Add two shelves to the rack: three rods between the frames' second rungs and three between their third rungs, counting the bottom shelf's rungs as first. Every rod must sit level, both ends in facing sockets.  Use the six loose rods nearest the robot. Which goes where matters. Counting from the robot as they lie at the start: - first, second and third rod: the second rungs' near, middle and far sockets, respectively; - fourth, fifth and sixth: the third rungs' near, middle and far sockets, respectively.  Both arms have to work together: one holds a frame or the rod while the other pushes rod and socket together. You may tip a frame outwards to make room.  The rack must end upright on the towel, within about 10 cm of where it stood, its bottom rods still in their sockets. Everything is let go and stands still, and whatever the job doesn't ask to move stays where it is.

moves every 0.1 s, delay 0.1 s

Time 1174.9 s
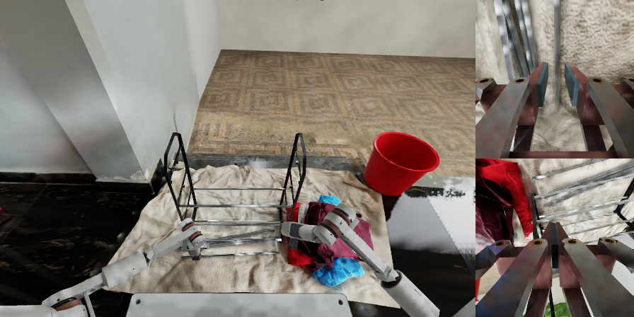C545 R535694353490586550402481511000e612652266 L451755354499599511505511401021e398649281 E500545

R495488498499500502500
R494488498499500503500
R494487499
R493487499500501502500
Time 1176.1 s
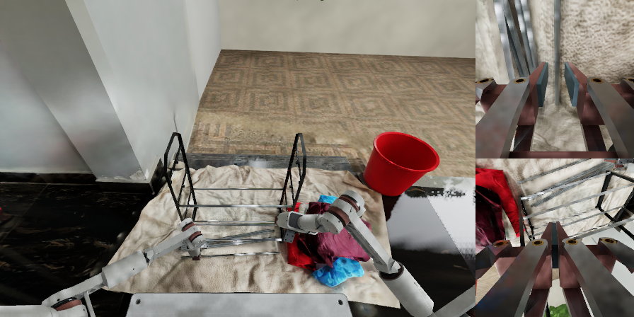C545 R527679351481586548405472514000e607652271 L451755354499599511505511401021e398649281 E500545

R491488502499500503500
R491488502500500503500
R491489502500501503500
R491489502500501503500
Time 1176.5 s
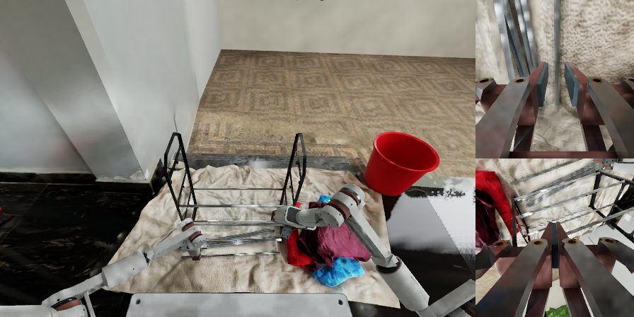C545 R523674352478585548406468514000e604651274 L451755354499599511505511401021e398649281 E500545

R491490502
R492490502499500503500
R491489502499500503500
R491489503500501503500
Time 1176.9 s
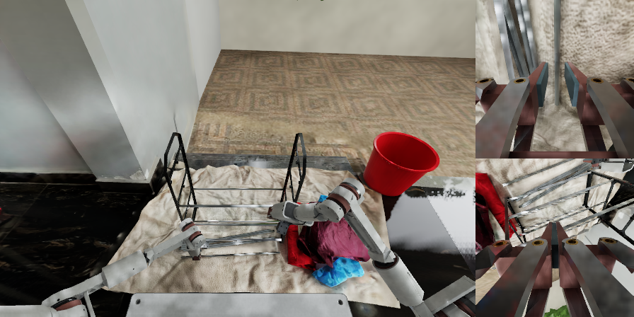C545 R520670353475584547408464515000e601651276 L451755354499599511505511401021e398649281 E500545

R490489503500501503500
R490490503499500503500
R490489503499500503500
R490489503500500503500
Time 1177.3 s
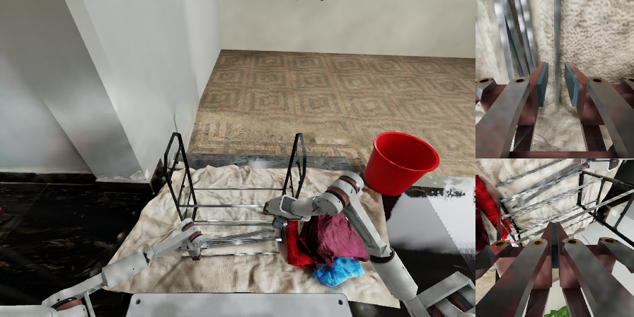C545 R516665354471584547410460516000e598650278 L451755354499599511505511401021e398649281 E500545

R491490502
R491490502500501502500
R490489502499501503500
R490489503499500504500
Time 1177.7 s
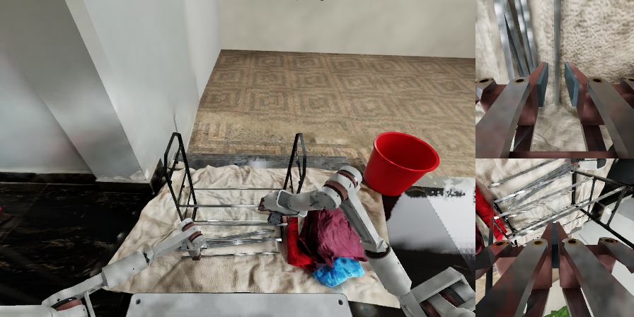C545 R512661355469583546411457516000e594649281 L451755354499599511505511401021e398649281 E500545

R491489503500500503500
R491490502500501503500
R490489502499501503500
R490489503499500503500
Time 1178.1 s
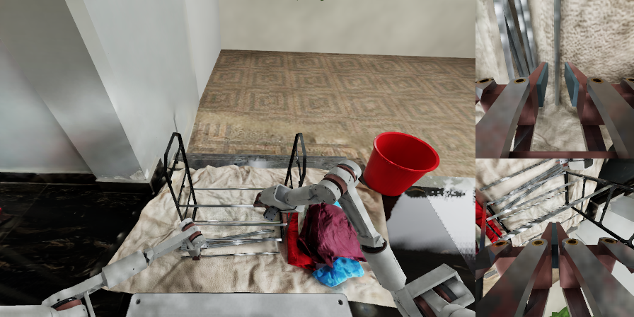C545 R508657356465582546413453518000e591648283 L451755354499599511505511401021e398649281 E500545

R491489503
R491490502500500502500
R490490503500501503500
R490490503499501503500
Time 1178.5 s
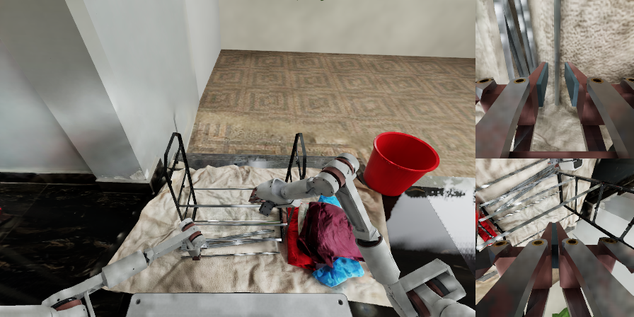C545 R504652357462581546415450518000e587647285 L451755354499599511505511401021e398649281 E500545

R490489502499500503500
R490489502500500503500
R491489503500500503500
R491489503499500503500
